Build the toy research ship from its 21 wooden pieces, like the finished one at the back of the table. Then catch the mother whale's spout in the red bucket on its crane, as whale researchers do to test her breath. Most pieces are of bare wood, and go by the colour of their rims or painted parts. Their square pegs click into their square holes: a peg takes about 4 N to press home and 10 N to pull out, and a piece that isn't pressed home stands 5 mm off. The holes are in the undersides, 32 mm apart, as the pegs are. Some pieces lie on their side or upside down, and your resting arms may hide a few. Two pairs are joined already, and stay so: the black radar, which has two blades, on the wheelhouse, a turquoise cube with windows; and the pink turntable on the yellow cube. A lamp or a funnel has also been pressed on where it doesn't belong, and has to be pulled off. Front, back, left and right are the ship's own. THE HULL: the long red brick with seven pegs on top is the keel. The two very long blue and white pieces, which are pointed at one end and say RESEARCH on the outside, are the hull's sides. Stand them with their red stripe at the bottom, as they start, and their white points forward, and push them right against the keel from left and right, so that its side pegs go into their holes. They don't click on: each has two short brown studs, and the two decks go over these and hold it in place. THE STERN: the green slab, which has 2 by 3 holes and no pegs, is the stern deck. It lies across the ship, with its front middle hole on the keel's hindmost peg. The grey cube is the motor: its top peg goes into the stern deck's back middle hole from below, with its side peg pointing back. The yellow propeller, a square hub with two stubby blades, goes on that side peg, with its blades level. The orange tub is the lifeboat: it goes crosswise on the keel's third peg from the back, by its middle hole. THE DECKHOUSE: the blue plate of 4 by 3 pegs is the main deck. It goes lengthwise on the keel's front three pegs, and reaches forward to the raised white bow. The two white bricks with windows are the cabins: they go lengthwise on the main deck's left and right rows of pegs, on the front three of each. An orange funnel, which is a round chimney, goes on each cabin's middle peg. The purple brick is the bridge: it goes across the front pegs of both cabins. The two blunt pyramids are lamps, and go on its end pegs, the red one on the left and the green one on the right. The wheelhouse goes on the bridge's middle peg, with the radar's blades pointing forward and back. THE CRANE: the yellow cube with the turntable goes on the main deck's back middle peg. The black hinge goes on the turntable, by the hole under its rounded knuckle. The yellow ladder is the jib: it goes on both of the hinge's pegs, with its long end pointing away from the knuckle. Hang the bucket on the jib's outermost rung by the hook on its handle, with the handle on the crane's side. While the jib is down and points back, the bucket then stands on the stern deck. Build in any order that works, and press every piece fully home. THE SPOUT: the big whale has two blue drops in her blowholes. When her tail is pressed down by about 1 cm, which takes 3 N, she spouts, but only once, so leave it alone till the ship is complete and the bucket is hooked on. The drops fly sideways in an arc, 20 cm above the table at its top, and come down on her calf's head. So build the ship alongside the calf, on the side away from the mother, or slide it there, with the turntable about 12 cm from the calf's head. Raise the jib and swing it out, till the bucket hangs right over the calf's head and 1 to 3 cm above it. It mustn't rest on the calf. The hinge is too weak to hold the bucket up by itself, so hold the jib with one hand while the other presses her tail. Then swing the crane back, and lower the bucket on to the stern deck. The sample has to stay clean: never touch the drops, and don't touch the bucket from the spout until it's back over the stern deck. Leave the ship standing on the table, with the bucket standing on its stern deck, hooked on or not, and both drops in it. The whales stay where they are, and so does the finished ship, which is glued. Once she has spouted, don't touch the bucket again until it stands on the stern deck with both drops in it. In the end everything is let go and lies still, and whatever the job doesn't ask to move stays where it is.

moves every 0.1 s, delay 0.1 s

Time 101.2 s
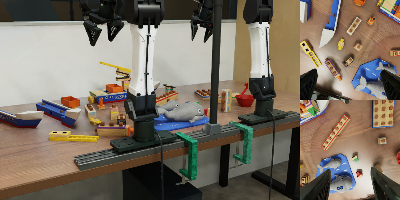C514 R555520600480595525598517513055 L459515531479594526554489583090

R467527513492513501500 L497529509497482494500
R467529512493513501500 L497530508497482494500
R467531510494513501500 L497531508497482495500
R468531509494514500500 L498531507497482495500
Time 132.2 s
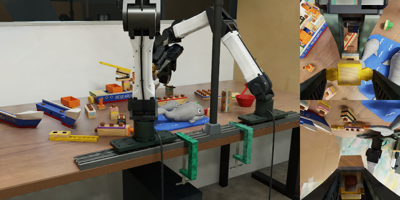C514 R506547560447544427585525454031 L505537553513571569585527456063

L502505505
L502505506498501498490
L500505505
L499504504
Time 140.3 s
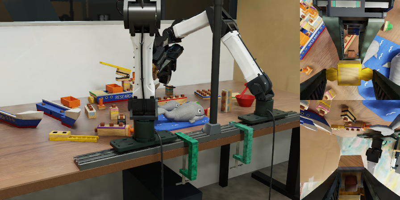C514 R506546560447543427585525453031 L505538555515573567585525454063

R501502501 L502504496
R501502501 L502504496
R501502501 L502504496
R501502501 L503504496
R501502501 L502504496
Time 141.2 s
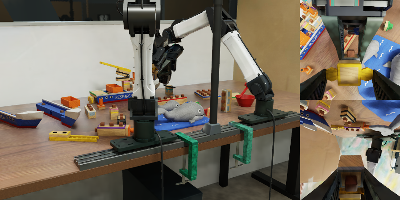C514 R506547560447544427585525454031 L505539555514572568585526455063

hold
hold
L501499499
L501498499501500499490
L501497499
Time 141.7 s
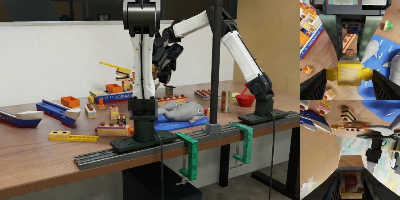C514 R506546560448544427585525454031 L505539555514573567585526455063

R501503503 L501495499
R501503503 L501494499
R501503503 L501494499
R501503503 L501494499
R502503502 L501494499
R501503501 L501494499
R501503501 L501495500
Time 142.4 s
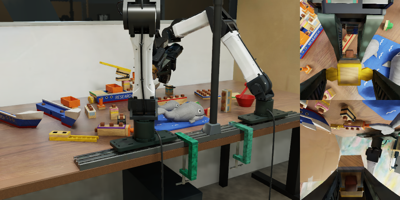C514 R506546559448544427585525454031 L505539554514573567586526455063

R501503500 L501495500
R501503500 L501496500
R501503500 L501496501
R501503500 L501497501
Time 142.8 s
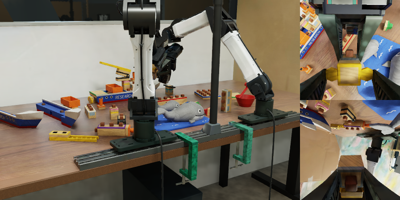C514 R506546559448543427585525454031 L505539554514572568586526455063

R501503500 L501497501
R501503500 L501497501
R501503500 L501497501
R501503500 L501497501
R501502500 L501497501
R501502500 L501497501
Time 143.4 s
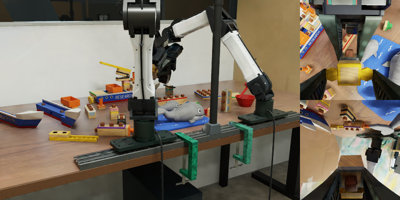C514 R506546559448544427585525454031 L505539554514572568586525455063

L501497501
L500498501
L499498502
L499498502
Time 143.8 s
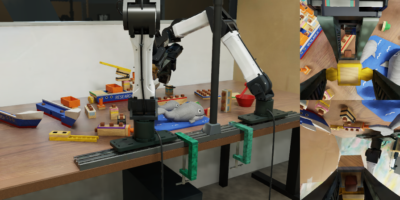C514 R506546559448545427585525454031 L506539554516572567585524454063

L498498502
L498498502
L498498502
L499498502
L498498501
L498499501
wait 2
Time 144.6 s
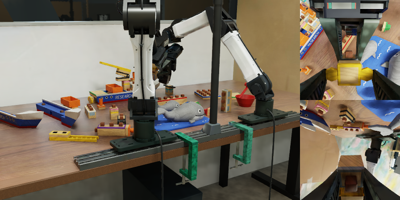C514 R506547559448544427586525454031 L506539554515572568586525454063

L514497496502505500490
L528495491503510500490
L538493487504513499490
L541496484504514498490
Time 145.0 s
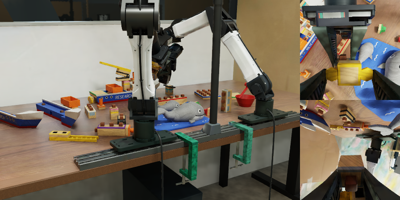C514 R506547559448544427585525454031 L511536553519570569583526450063

L541501483503514498490
L541506481501514498490
L541510480499514499490
L541510480499514499490
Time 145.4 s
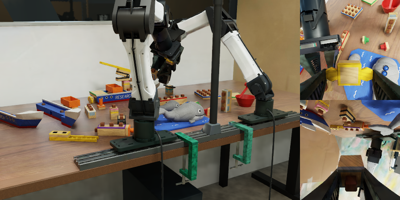C514 R506547559448544427585525454031 L527531549533563570573530438063

L539509481499513499490
L538509481500513499490
L538509481500513499490
L537509481500513500490
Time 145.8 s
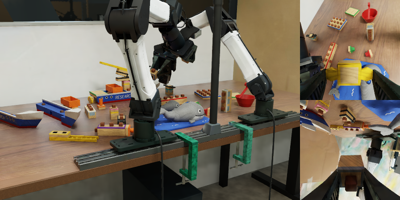C514 R506547559448544427585525454031 L539529545544560567564531430063

L537510481500513500490
L538510482500513500490
L538512483500513501490
L538513484499513502490
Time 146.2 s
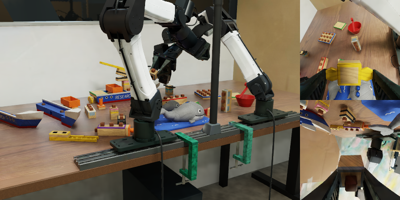C514 R506547559448544427585525454031 L554526539557555561552533421063

L539511484500513502490
L539506485501513501490
L534501479502513500490
L530498472502513499490
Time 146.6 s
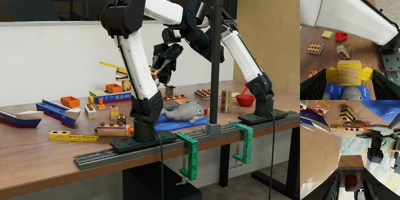C514 R506547559448544427585525454031 L565527534565554553542533415063

L528497466502514498490
L519498475502510499490
L517498473502510499490
L519498469502511498490
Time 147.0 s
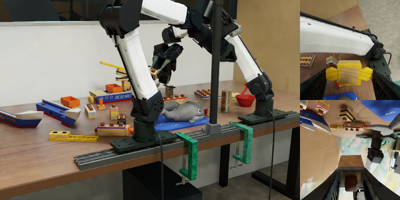C514 R506547559448544427585525454031 L574525525572552546531535411063

L523497463502514498490
L515501472501510499490
L516503472501510499490
L523501463501513498490
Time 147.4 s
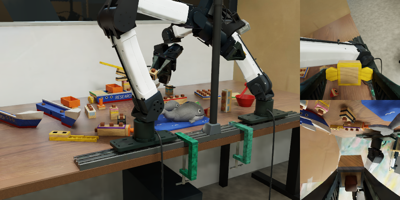C514 R506547559448544427585525454031 L579523519578548541525537410063

L529501451501517498490
L531503446499519498490
L500500500500500500490
L500500500
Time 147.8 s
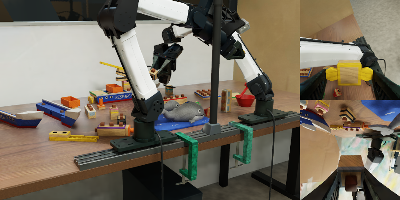C514 R506547559448544427585525454031 L578522520576547544527538412063

L503500496
L502500497
L502500497
L502500497
L497501500499500500490
L491502504499498501490
L481503509499494501490
L472504514499492502490
L462507518498489502490
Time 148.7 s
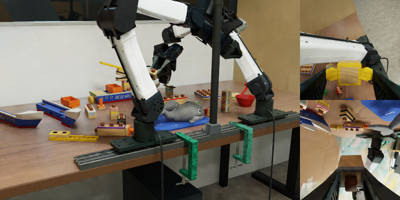C514 R506547559448544427585525454031 L576521522575547547530539413063

L457513519497487504490
L460518516496488504490
L460523515495488505490
L458525516493487505490
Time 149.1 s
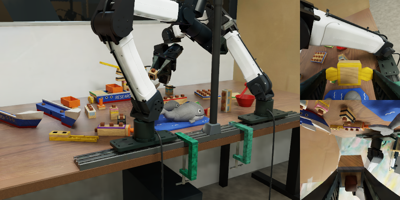C514 R506547559448544427585525454031 L564519528568546557542539418063

L455525517493486505490
L468521511494490504490
L469522510493490504490
L465523512492488505490
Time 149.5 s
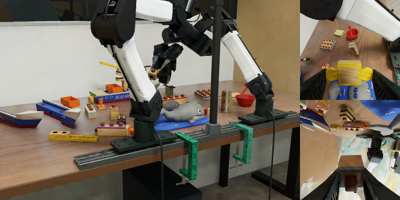C514 R506547559448544427585525454031 L552521534558550564552538423063

L459523515491486505490
L458520516491485504490
L457516518491484503490
L461512517492485502490
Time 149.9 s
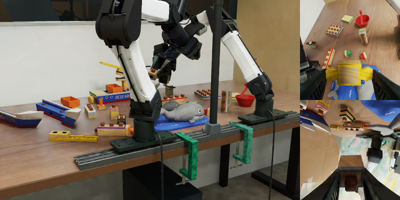C514 R506547559448544427585525454031 L539526539545558568562535430063

L462510518492485501490
L461509517491485501490
L463510516491486501490
L463510514492486500490
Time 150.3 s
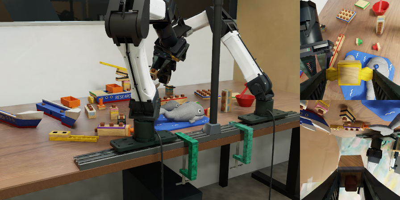C514 R506547559448544427585525454031 L526528545532564570573531439063

L462511512492486499490
L464511511492487499490
L471513510493490499490
L478515509494493499490
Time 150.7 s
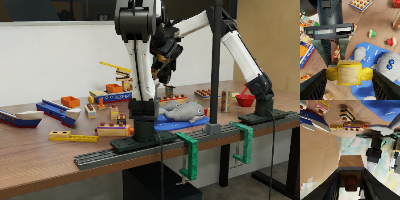C514 R506547559448544427585525454031 L513530549519569570582528450063

L482516507494495499490
L486514506495496499490
L491513505497498499490
L494513505
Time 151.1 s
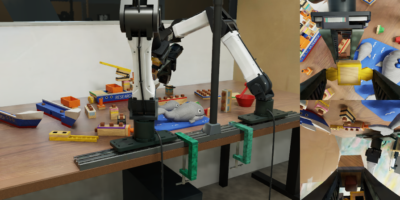C514 R506547559448544427585525454031 L509533552516571569584526453063

L495515504
L495521503496500500490
L495524502495500500490
L494527500494500500490
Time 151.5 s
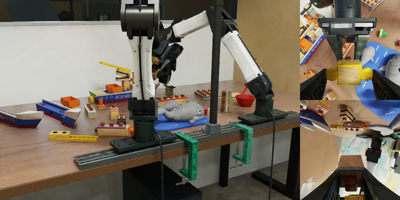C514 R506547559448544427585525454031 L509532554517568571585527455063

L495526498494500500490
L496523497494500500490
L497521496494500500490
L497520496494500500490
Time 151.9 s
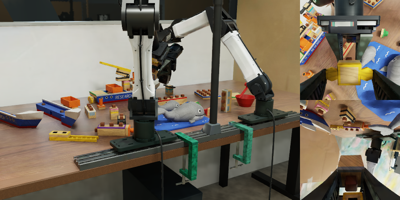C514 R506547559448544427585525454031 L508533555517569571585526455063

L496520496494500500490
L496520496494500501490
L497517496495500501490
L499510497
L499504498
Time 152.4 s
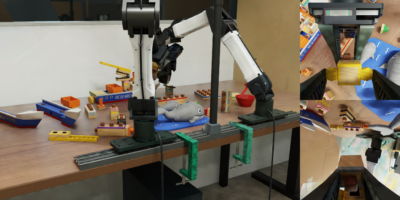C514 R506547559448544427585525454031 L507538554516572568585525453063

L499502499
L499502499
L500502499
hold
hold
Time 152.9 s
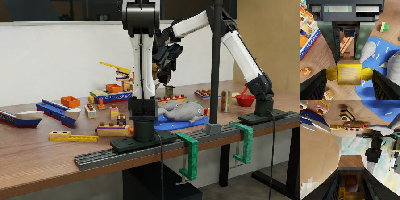C514 R506547559448544427585525454031 L507538554516572567585525453063

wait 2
L499500499
L497499499
L496499498500499500490
L496498499
L498497499
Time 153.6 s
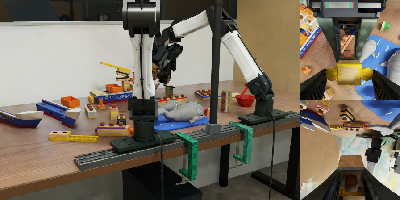C514 R506547559448544427585525454031 L506539554516573567585524454063

L499497499
L499497500
L499497500
L500497500
L500497500
L500497500
L500497500
L500497500
L500497500
L500497500
hold
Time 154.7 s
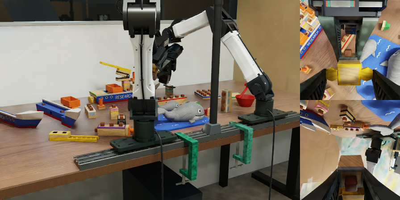C514 R506547559448544427585525454031 L506538553515573567585524454063

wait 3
L499499501501499500490
L498499501
L498499501
L498500501
hold
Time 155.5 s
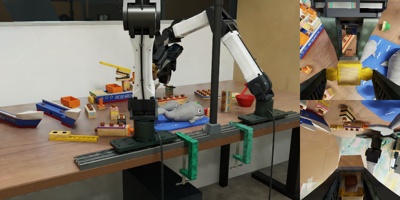C514 R506547559448544427585525454031 L506538553515572568585525454063

hold
hold
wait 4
L500502501
L500503501
